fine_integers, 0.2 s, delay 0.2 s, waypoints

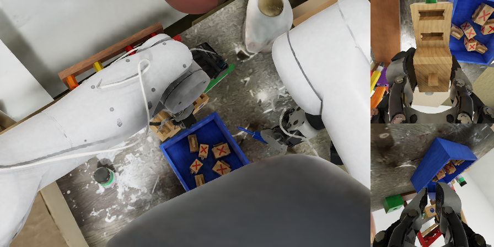R 271 -216 96, 3 66 -75, -64 59 49, 11. L 384 -56 131, -1 -1 -100, -94 -34 1, 45. Camera 181 7 1022, 19 -8 -98, -38 -92 0
27124,-21624,9598,-9119,25603,9461,1119,38400,-5649,13086,25550,-18030,-14,4466

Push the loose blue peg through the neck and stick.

28650,-17027,11426,-4822,26574,9972,0,38406,-5644,13087,25411,-18203,-11,0
